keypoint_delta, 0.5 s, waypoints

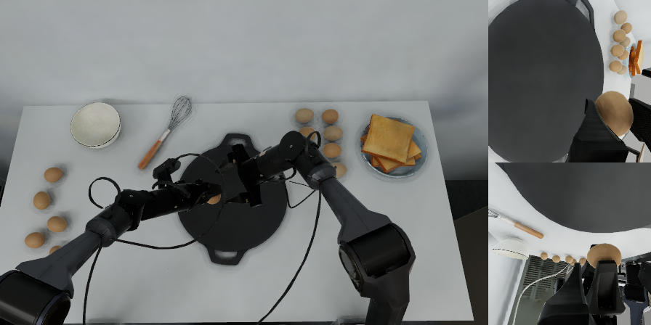R -54 849 274, -71 69 -12, 30 14 -95, 68. L -93 875 266, 67 66 35, 67 -73 9, 41. Camera 985, -1 93 36, 100 1 0

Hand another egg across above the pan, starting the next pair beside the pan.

R496496501498496506499498497 L501493505499499505507493506
